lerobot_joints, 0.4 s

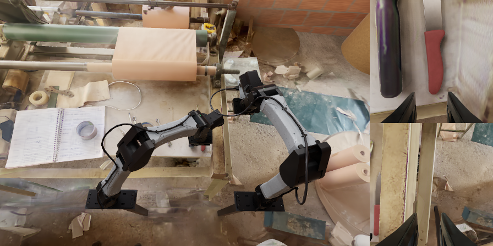R joints 16 94 85 -62 4 11, 359 -231 180, 33 2 -94, 8 -100 0, 26. L joints -57 126 104 -58 0 -55, 252 -71 56, 8 -14 -99, -4 -99 14, 35. Camera -102 19 927, 46 -1 -89, 1 -100 2
{"right_j1.pos": 15.6, "right_j2.pos": 94.2, "right_j3.pos": 85.4, "right_j4.pos": -62.0, "right_j5.pos": 3.9, "right_j6.pos": 10.5, "right_grip.pos": 27, "left_j1.pos": -57.2, "left_j2.pos": 126.4, "left_j3.pos": 103.6, "left_j4.pos": -57.9, "left_j5.pos": 0.2, "left_j6.pos": -55.1, "left_grip.pos": 35}

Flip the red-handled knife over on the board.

{"right_j1.pos": 15.6, "right_j2.pos": 94.2, "right_j3.pos": 85.4, "right_j4.pos": -62.0, "right_j5.pos": 3.9, "right_j6.pos": 10.5, "right_grip.pos": 26, "left_j1.pos": -57.4, "left_j2.pos": 129.6, "left_j3.pos": 102.6, "left_j4.pos": -53.1, "left_j5.pos": 0.4, "left_j6.pos": -56.3, "left_grip.pos": 35}
